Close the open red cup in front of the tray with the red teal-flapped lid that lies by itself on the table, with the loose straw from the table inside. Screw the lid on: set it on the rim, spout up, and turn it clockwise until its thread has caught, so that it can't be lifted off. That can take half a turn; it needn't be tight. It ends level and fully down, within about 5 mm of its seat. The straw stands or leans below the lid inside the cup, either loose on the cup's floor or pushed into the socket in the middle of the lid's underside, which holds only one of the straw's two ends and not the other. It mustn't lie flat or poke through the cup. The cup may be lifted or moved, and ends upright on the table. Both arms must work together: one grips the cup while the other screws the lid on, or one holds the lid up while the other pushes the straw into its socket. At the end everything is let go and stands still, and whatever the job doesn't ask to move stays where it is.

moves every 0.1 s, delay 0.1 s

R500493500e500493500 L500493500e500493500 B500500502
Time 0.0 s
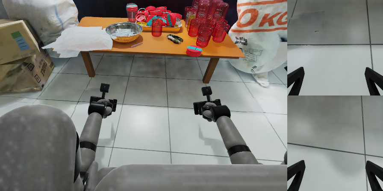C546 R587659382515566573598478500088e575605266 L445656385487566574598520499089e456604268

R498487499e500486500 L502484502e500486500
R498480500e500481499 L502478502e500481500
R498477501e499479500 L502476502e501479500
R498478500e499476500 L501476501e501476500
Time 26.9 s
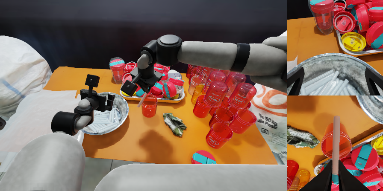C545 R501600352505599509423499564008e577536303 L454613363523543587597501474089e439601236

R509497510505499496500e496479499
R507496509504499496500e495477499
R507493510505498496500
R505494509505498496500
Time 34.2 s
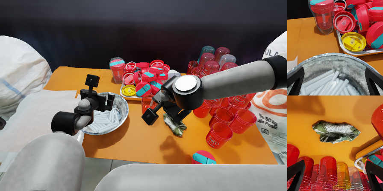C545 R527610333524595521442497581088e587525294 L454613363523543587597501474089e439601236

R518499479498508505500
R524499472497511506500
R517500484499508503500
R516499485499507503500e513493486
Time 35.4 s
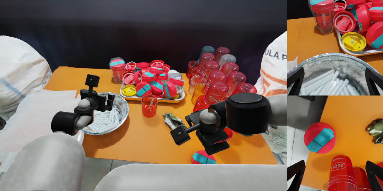C545 R548614304510599501471502596088e608521271 L454613363523543587597501474089e439601236

R511517493502503505500
R516525483498504505500
R512518488499503502500e502498493
R508515497501502501500e498498501
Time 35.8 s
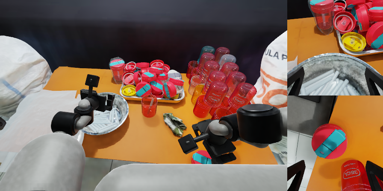C545 R552620299505600500475501597088e610521265 L454613363523543587597501474089e439601236

R503513502502500502500
R503513502
R503513498500500502500
R503511499
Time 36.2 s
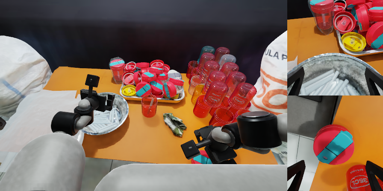C545 R554626297502600500475501597088e610522266 L454613363523543587597501474089e439601236

R504508500e497498504
R503507501e496496505
R501505504502500501500
R500504506
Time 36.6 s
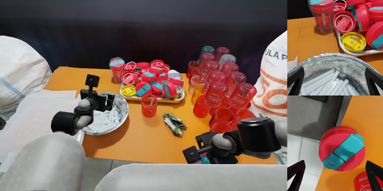C545 R555630295502600498476502597088e610522266 L454613363523543587597501474089e439601236

R502506502
R502504502
R501501504
R500499505
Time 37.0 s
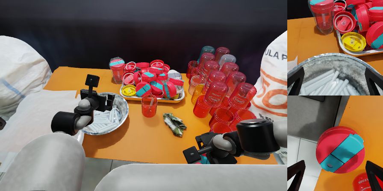C545 R556632295501600499476501597088e610523267 L454613363523543587597501474089e439601236

R500499504
R500499504
R500499504
R500499503
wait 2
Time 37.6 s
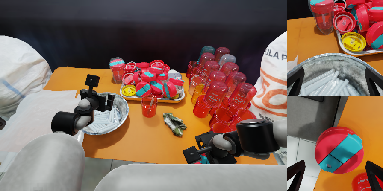C545 R555632296501600500476501597088e610523267 L454613363523543587597501474089e439601236

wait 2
R500502502
R500504504
R500505505
R499504504
R499502502
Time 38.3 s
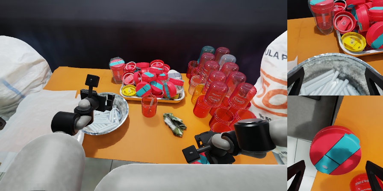C545 R556634297501600500476500597088e610525268 L454613363523543587597501474089e439601236

hold
hold
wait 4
R499502498
R499505496500500501500
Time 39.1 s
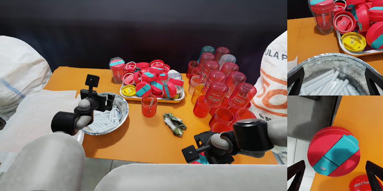C545 R555634298501600500476500597088e610525269 L454613363523543587597501474089e439601236

R499504496
R500504498
R501506499
R501506499
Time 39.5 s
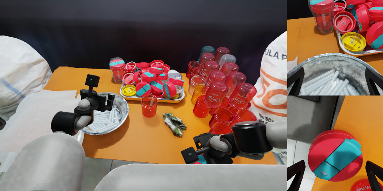C545 R555636297500600500476500597088e610527269 L454613363523543587597501474089e439601236

R500505499
R499505500
R500504500e496499506
Re497497504
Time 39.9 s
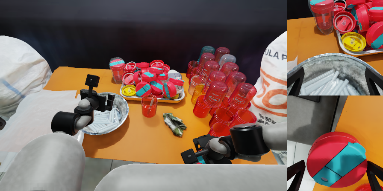C545 R555639297500600500476500597088e609528270 L454613363523543587597501474089e439601236

hold
hold
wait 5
R500499500500500500495
R500499500500500500495
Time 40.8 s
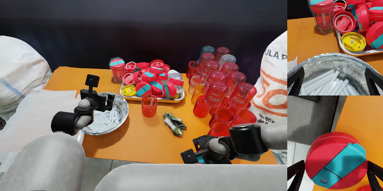C545 R555639297500600500476500597088e609528271 L454613363523543587597501474089e439601236

R500499500500500500490
R500499500500500500490
R500499499500500500490
R500499500500500500495
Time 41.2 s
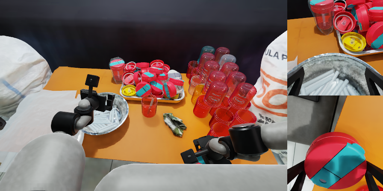C545 R555639297500600500476500597081e609528271 L454613363523543587597501474089e439601236

R500499500500500500495
R498484502500497500495
R496470504500495500505
R496463507501494500500
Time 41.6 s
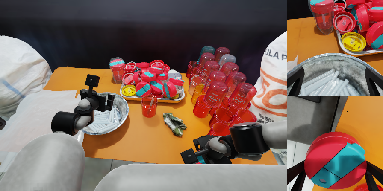C545 R554636297499600500474500596081e608526270 L454613363523543587597501474089e439601236

R494471514501489499500
R490477516500483499500
R485478521501480499500 Le492494500
R486479521501480499500 Le491494500
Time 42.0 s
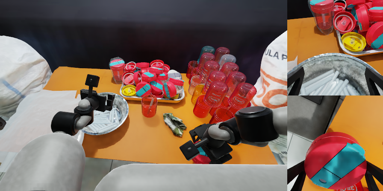C545 R550625301499600499457500590081e607517269 L454613363523543587597501474089e439601236

R486479522501480499500
R487479522501480499500e489483507
R486479522501480499500e489484508
R486478521501480499500
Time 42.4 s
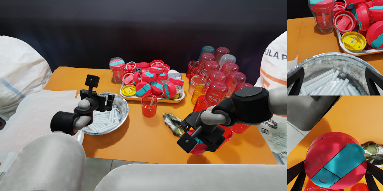C545 R545618308499600500436500577081e604512271 L454613363523543587597501474089e437600236

R485478520501480499500
R487479520501480499500 Le491493500
R486481521500480499500 Le490493500
R486482521500480499500
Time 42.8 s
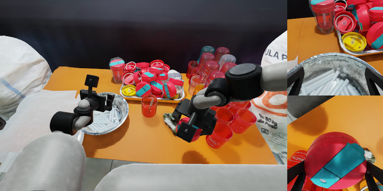C545 R538609317499600500415499552081e600508274 L454613363523543587597501475089e436599236

R485485521501480499500
R485487520501480499500
R484490521500480499500
R483493522500480499500
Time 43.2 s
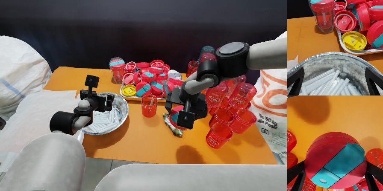C545 R531603325499600501404499526081e596508280 L454614363523543587597501474089e435598236

R482498522500480499500 Le491493500
R481500521500480499500 Le490492500
R481501522500480499500
R481502522500480499500
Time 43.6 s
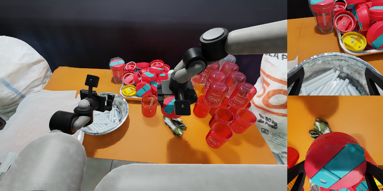C545 R524601335499600501400499498081e589512289 L454613363523543587597501474089e433597236

R480502522500480499500
R479501521499480500500
R480501518499482501500 L512501492503500498500
R482502515499485501500 L525501484506499498500e505501481
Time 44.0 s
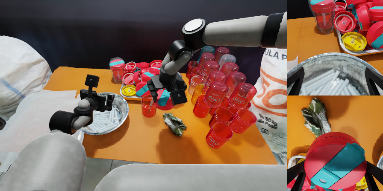C545 R518601344501600501404501471081e579518298 L454613363523542588597501474089e433597236

R484502512499487500500 L532506477506499498500e509503475
R484501513500487501500 L530507476506498499500
R483500514500486501500e478518512 L528504478507498498500
R485501513499487500500 L529504478507498498500
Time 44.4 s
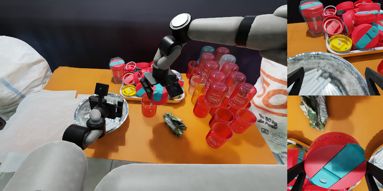C545 R512601350500600501412501453081e570524304 L466614355523532592597501475089e436598228

R485503512499487500500 L528504479507497498500
R484503512499486501500 L530503479507497498500
R483502511499487501500 L528502479507498498500
R489504503498492501500 L529503484507498498500e524506484
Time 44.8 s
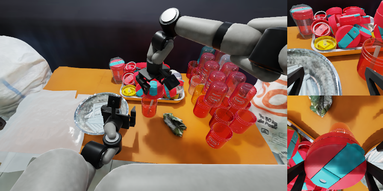C545 R507601357501600502422502437081e561531308 L479615347522522595597501477089e441599222

R493503497498497501500 L531505489507498498500e531509488
L530507492506498498500
L517504495504498499500
Re498489499 L512503500503498499500
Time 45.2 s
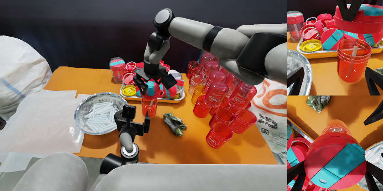C545 R505602357499600500425500434081e557534309 L492617343521513597598500478089e450602218

Re497487498 L513502503503499499500e524506497
R500496503 L516503503e528506497
R501497503 L512500503502500499500
R503501501 L511503501
